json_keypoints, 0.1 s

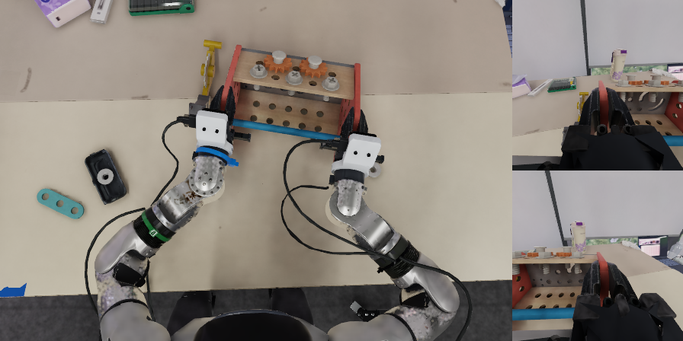R 384 -193 172, 98 -19 -2, -19 -98 0, 11. L 427 34 175, 98 -19 -1, -19 -98 0, 11. Camera 103 -6 847, 26 -1 -97, -2 -100 1
{"right": {"points": [265.8, -170.2, 174.6, 386.5, -177.9, 172.4, 380.7, -207.8, 172.4]}, "left": {"points": [308.9, 56.1, 176.0, 424.0, 18.8, 175.1, 429.7, 48.8, 175.1]}}

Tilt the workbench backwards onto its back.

{"right": {"points": [257.8, -168.7, 163.3, 377.5, -181.4, 165.5, 373.8, -201.0, 165.7]}, "left": {"points": [301.0, 56.5, 164.9, 417.0, 24.4, 168.0, 420.7, 44.1, 168.0]}}
